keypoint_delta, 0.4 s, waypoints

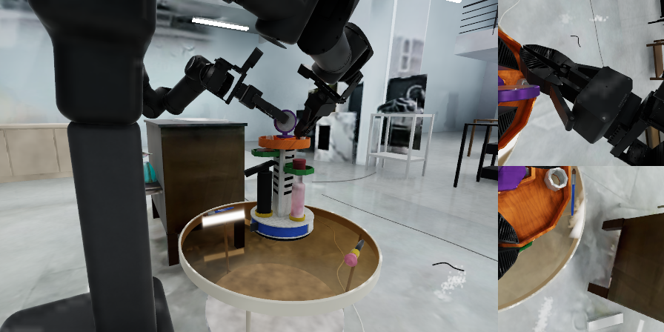R 167 71 842, -41 79 46, 73 -1 68, 3. L 104 20 794, 84 52 11, 11 2 -99, 35. Camera 377, 0 21 98, 100 -1 0

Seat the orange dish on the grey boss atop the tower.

R500500500503500503497500497 L457473492502500494501500503
